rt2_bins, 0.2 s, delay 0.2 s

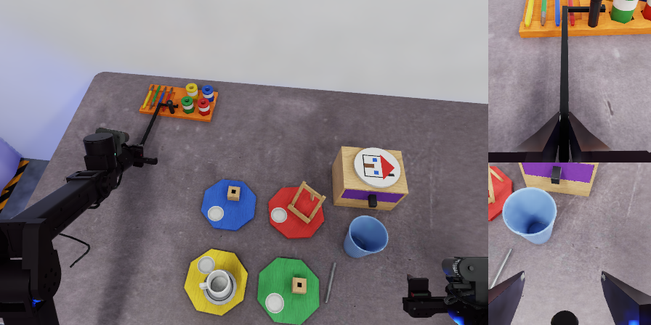R 294 -314 200, 57 8 -82, 14 -99 0, 69. L 606 361 35, 81 -7 -58, -8 -100 0, 8. Camera 152 -4 782, 51 7 -86, 12 -99 -1

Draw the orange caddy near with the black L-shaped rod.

0 128 128 128 128 128 128 58 111 130 128 128 128 128 255
